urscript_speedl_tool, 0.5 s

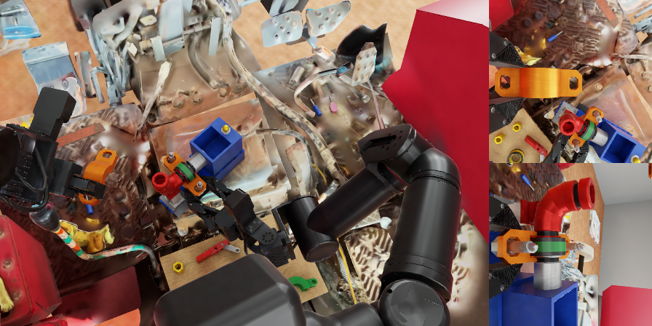R -113 1007 427, -68 31 67, 70 0 71, 38. L -293 821 343, 12 97 22, 96 -7 -25, 38. Camera 1167, 0 90 44, 100 0 0

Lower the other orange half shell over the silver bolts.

speedl(in_tool([0.005, 0.001, -0.002, 0.00, 0.00, 0.00]), a=5) # right
rq_move(255) # right
speedl(in_tool([0.000, 0.000, 0.000, 0.00, 0.00, 0.00]), a=5) # left
rq_move(255) # left
